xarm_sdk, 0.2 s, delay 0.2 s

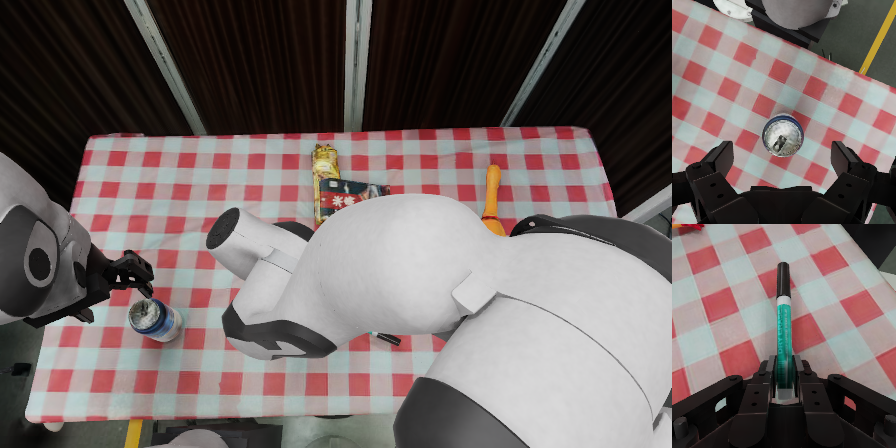R 284 13 46, -17 -50 -85, -93 36 -3, 14. L 248 351 213, -18 -10 -98, -46 89 0, 85. Camera 108 -2 899, 39 3 -92, 5 -100 -1
right.set_servo_cartesian([283.6, 12.6, 46.0, -178.2, -31.9, -112.1])
right.set_gripper_position(141)
left.set_servo_cartesian([248.4, 351.3, 213.1, -179.7, -11.9, -152.5])
left.set_gripper_position(848)

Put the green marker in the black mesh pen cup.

right.set_servo_cartesian([267.3, -42.6, 113.0, -190.0, -24.8, -93.0])
right.set_gripper_position(0)
left.set_servo_cartesian([248.2, 351.4, 213.0, -179.7, -12.0, -152.5])
left.set_gripper_position(850)
